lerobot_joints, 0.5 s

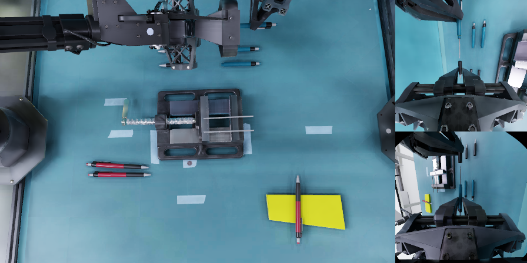R joints -47 22 2 35 78 -53, 223 -98 126, -48 33 -81, 86 1 -51, 9. L joints 17 15 10 33 46 1, 212 31 122, 48 -23 -85, -87 0 -49, 8. Camera -156 1 782, 22 3 -98, -1 -100 -4
{"right_j1.pos": -46.8, "right_j2.pos": 21.6, "right_j3.pos": 1.5, "right_j4.pos": 35.0, "right_j5.pos": 78.0, "right_j6.pos": -52.8, "right_grip.pos": 13, "left_j1.pos": 16.7, "left_j2.pos": 14.7, "left_j3.pos": 10.4, "left_j4.pos": 32.7, "left_j5.pos": 45.6, "left_j6.pos": 0.5, "left_grip.pos": 12}

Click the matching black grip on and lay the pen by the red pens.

{"right_j1.pos": -46.8, "right_j2.pos": 21.6, "right_j3.pos": 1.5, "right_j4.pos": 35.0, "right_j5.pos": 78.0, "right_j6.pos": -52.8, "right_grip.pos": 0, "left_j1.pos": 16.3, "left_j2.pos": 16.7, "left_j3.pos": 7.6, "left_j4.pos": 32.4, "left_j5.pos": 46.7, "left_j6.pos": 0.9, "left_grip.pos": 0}
